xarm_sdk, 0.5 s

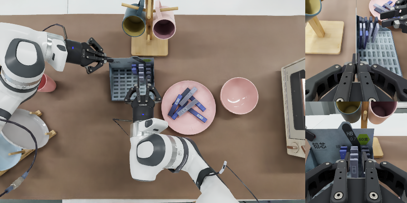R 605 34 119, 97 3 -26, 2 -100 -2, 27. L 683 157 130, 1 -77 -63, -100 -1 0, 3. Camera 439 -1 854, 12 0 -99, -1 -100 0
right.set_servo_cartesian([604.5, 34.3, 118.9, -174.8, -74.9, -3.6])
right.set_gripper_position(264)
left.set_servo_cartesian([682.7, 157.2, 130.4, -179.9, -50.6, -89.4])
left.set_gripper_position(31)

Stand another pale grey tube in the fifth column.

right.set_servo_cartesian([609.3, 38.1, 119.2, -176.0, -74.2, -2.9])
right.set_gripper_position(258)
left.set_servo_cartesian([681.9, 160.1, 126.6, -180.8, -50.0, -89.1])
left.set_gripper_position(1)
